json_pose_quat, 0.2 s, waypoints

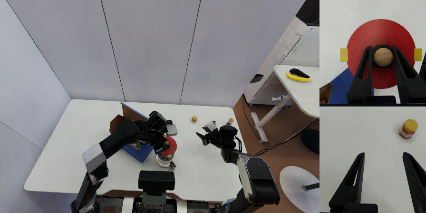R 389 -242 96, 72 50 -48, 61 -78 10, 50. L 248 -41 206, 16 -58 -80, -96 -27 0, 28. Camera -45 -3 853, 62 1 -78, 5 -100 3
{"right": {"position": [0.389, -0.242, 0.096], "rotation": [0.124, -0.806, -0.305, -0.493], "gripper": 0.050}, "left": {"position": [0.248, -0.041, 0.206], "rotation": [0.194, 0.757, -0.571, 0.254], "gripper": 0.028}}

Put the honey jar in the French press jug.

{"right": {"position": [0.429, -0.262, 0.080], "rotation": [0.150, -0.806, -0.319, -0.475]}, "left": {"position": [0.248, -0.040, 0.206], "gripper": 0.000}}
